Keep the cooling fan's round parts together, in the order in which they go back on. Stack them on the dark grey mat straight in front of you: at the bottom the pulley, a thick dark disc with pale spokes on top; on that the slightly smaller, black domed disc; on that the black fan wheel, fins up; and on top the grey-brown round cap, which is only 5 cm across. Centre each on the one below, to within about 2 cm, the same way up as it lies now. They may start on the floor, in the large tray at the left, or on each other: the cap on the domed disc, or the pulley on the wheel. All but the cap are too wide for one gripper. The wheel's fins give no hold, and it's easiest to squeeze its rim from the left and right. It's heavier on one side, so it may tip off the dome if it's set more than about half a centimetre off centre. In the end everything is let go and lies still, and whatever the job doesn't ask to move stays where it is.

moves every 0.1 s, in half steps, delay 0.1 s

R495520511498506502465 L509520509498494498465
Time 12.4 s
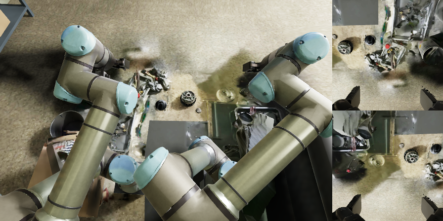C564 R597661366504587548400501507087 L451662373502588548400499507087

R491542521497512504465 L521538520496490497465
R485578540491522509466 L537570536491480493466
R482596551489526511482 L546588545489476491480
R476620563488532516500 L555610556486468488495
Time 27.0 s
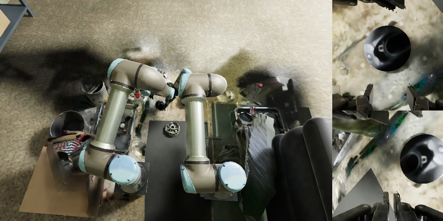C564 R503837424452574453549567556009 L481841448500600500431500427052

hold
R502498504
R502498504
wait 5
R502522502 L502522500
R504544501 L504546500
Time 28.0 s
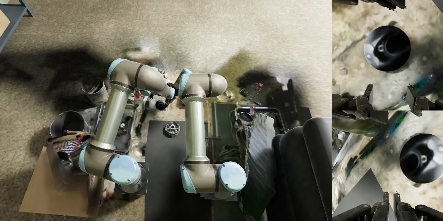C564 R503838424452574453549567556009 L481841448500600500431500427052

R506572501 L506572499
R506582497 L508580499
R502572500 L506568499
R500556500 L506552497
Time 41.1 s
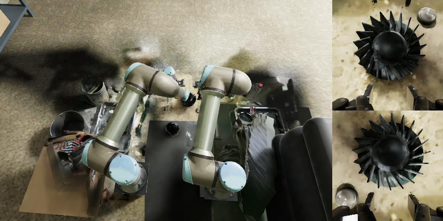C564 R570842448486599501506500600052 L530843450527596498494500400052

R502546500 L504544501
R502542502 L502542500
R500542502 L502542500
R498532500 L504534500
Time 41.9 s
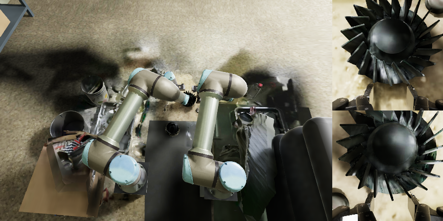C564 R569855448486599501506500600052 L531855451528596498494500400052

R492500499 L508500499
R494498499 L510498499
R492498499 L510498499
R496498500 L506500499
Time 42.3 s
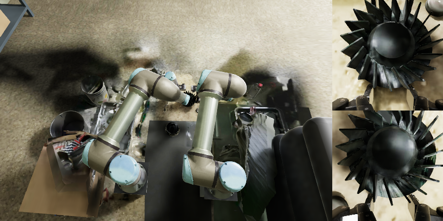C564 R568855448486599501506500600052 L533855450528596498494500400052

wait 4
R498498500 L502498500
R498498500500502502500
R496496500 L504496500
R496496500 L504496500
R496492500 L504492500
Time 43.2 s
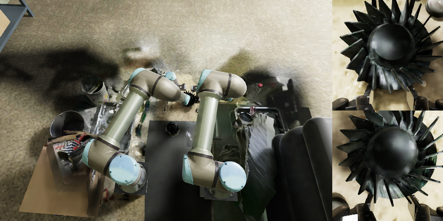C564 R567855448486599501507500600052 L533855451527596498494500400052

R496490500 L506488499
R496482502 L506480499
R496478502 L506474501
R496474502 L506470501
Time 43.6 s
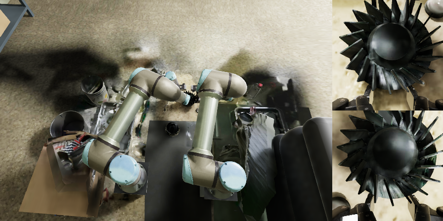C564 R567853448486599500507501600052 L533854450527596498494500400052

R496474500 L506470499
R496482500 L506478499
R496490500 L506486499
R496496502 L506492501
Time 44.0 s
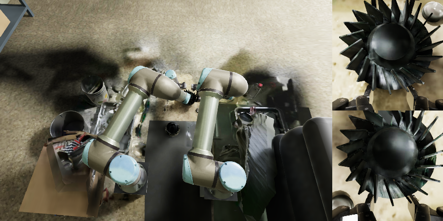C564 R567850448486599501507500600052 L533850450527596498494500400052

R496496500 L506494501
R496496500 L506494501
R496496502 L506494501
R496498502 L506494501
R496498502 L506494501
R496498502 L506494501
R496498502 L506494501
R496498502 L506494501
R496498502 L506494501
R496498502 L506494501
R496476500 L506472499
R494454497 L503450496
R483426476 L493422475
R475416459 L485412458
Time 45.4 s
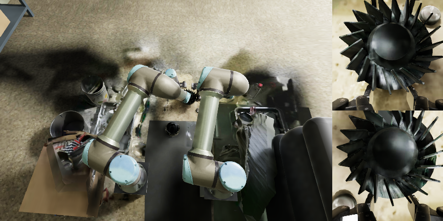C564 R567845447486599500507501600052 L533845449527596498494500400052

R459424430 L471420429
R451442413 L463438412
R443466396 L455464395
R442478392 L454474393
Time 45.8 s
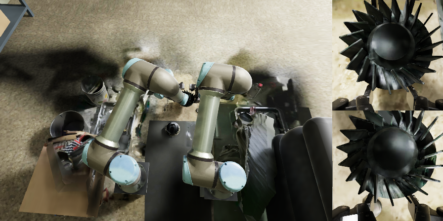C564 R560833434486599500507501600052 L526834436527596498494500400052

R442492392 L452488391
R440496391 L452492389
R440500393 L452496389
R440500391 L452496389
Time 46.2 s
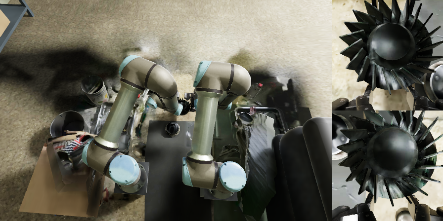C564 R550832414486599500507501600052 L516832416527596498494500400053

R442500392 L452498391
R442498392 L452498389
R445500398 L455498397
R446502404 L458500402
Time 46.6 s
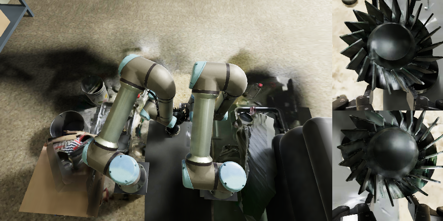C564 R541832393486599500507501600052 L506833396527596498494500400053

R460516434 L471514431
R472530453 L482528450
R486524482 L497522478
R491510491 L502508488
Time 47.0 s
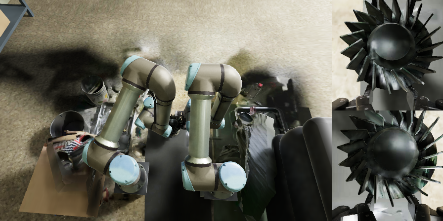C564 R535835382486599501507500600052 L500836384527596499494500400053

R494498501 L506498497
R494498501 L506498499
R494498501 L506498499
R494498501 L506498497
R496498500 L506498499
R496498500 L506498499
R494498503 L506498499
R494498503 L506498499
R494498503 L506498499
R496498502 L506498499
R496498502 L506498499
R496510500 L508508497
R496522500 L508520497
R496524500 L508522497
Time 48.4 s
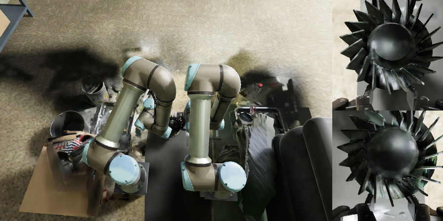C564 R534837381486599500507501600052 L500837383527596498494500400053

R496518502 L508516499
R500508502 L506508499
R502506504 L504504500
R504502503 L498500500
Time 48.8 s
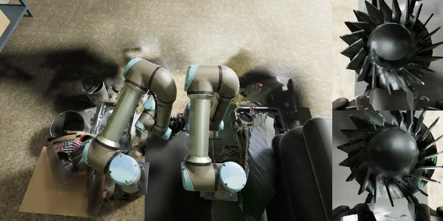C564 R535840381486599500507501600052 L500840383527596498494500400053

R506502501 L494500499
R512500501 L488500499
R520500498 L482500500
R514500496 L486500500
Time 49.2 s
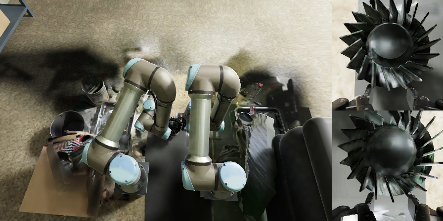C564 R536840381486599501507500600052 L499841383528596498494500400052

R508500497 L492500499
hold
hold
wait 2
R500478498500500498515 L500480500
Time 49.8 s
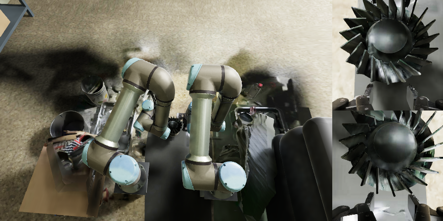C564 R537840381486599501507500600052 L498841383528596498494500400052

R500456498500500498515 L500460500
R507426509500500498515 L496428502
R515414520500500496500 L495414505500500498500
R546450559501500488500 L456414505501500488500
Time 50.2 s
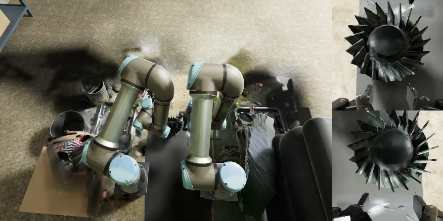C564 R538831382487599501507500600067 L497833383527596498494500400052

R570494590500500482500 L422426508499500478500
R587532614499500478500 L398450509499500474500
R586538612497500478500 L406462510499500474500
R586542610497498476500 L426478507500500480500
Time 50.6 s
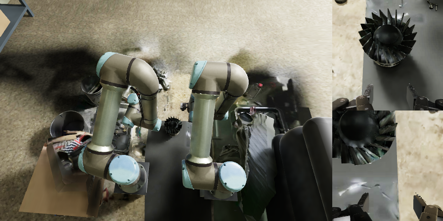C564 R550830398497600500507500600067 L484821384539592497494499400052

R586542610497498478500 L442480507500500484500
R579538599498498480500 L472488505501500494500
R572536590500500482500 L489492505
R553526568498500484500 L502496504
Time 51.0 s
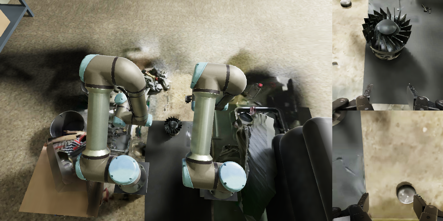C564 R565837417511599499506500600067 L474818384547588497494500400052

R541520553499500488500 L500496504
R521510526 L500496504
R509508509 L500498504
hold
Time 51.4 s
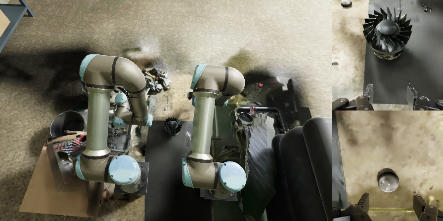C564 R571840426517598499506500600067 L474818384547588497494500400052

hold
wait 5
R500520500
R500542498
R500564496
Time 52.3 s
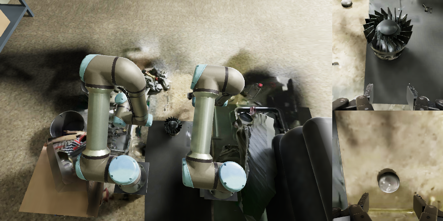C564 R571842426517598499506500600067 L474818385547588497494500400052

R498570496
R498562498
R500550498
R500532500
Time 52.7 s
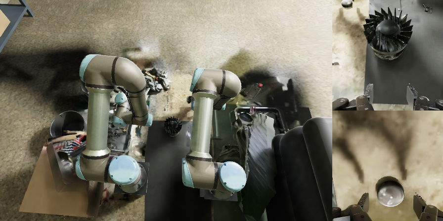C564 R571854425517598499506500600067 L474818385547588497494500400052

R500524500
R500512500
R500506500
R500500500
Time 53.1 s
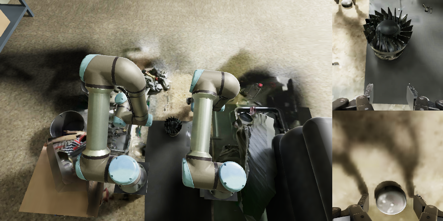C564 R571858425517598499506500600067 L474818385547588497494500400052

hold
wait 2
R500500498500500500460
R500500498500500500460
R500500500500500500460
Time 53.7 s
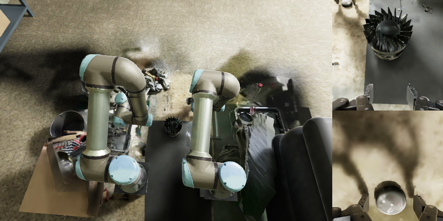C564 R571858425517598499506500600059 L474818385547588497494500400052

R500500500500500500460
R500500500500500500460
R500498500500500500460
R500498500500500500460
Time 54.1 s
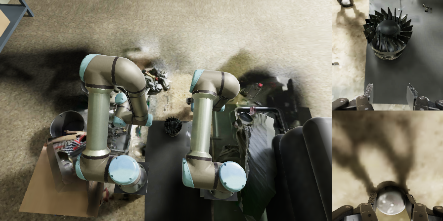C564 R571858425517598499506500600046 L474818385547588497494500400052

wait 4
R500480502
R500460502
R496428499
R491412493
